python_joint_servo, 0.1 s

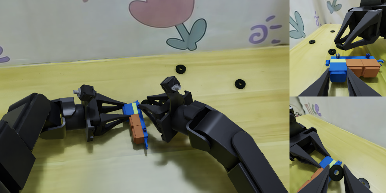R joints -19 2 19 -79 -14 24 29, 523 7 66, 69 64 -35, 66 -75 -6, 25. L joints 55 -16 -70 26 7 -60 53, 530 62 34, 8 -98 -18, -100 -8 0, 29. Camera 109 78 755, 53 -8 -84, -15 -99 0
right.servo_j([-0.333, 0.041, 0.327, -1.378, -0.252, 0.412, 0.506])
right.gripper.move(0.025)
left.servo_j([0.952, -0.284, -1.225, 0.461, 0.126, -1.047, 0.918])
left.gripper.move(0.029)

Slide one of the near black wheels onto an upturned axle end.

right.servo_j([-0.335, 0.036, 0.339, -1.371, -0.244, 0.407, 0.498])
right.gripper.move(0.000)
left.servo_j([0.946, -0.291, -1.217, 0.479, 0.137, -1.043, 0.885])
left.gripper.move(0.000)
